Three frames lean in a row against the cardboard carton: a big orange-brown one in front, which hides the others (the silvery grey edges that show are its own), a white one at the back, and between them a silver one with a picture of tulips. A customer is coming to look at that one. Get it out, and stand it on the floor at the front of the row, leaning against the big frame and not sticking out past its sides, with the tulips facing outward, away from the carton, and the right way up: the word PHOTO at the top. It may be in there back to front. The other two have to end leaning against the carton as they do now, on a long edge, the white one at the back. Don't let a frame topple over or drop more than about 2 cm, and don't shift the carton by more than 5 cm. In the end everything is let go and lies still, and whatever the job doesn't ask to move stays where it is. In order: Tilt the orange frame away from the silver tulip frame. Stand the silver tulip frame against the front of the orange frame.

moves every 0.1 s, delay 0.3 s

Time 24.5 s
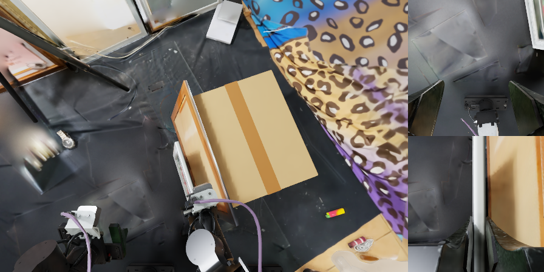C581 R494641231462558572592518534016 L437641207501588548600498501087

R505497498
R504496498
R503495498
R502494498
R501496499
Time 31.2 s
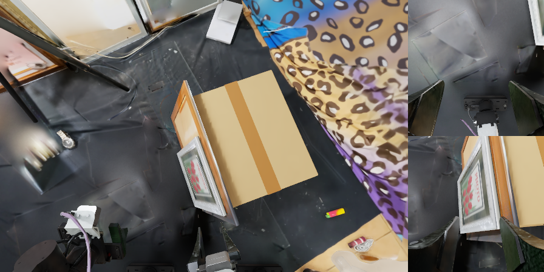C581 R506622214477541588596495527054 L437641207501588548600498501087

R500502499
hold
hold
hold
hold
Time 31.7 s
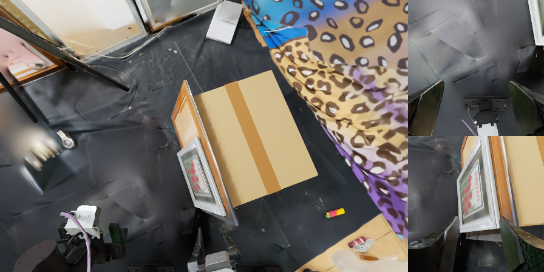C581 R506622214477541588596495527054 L437641207501588548600498501087

done
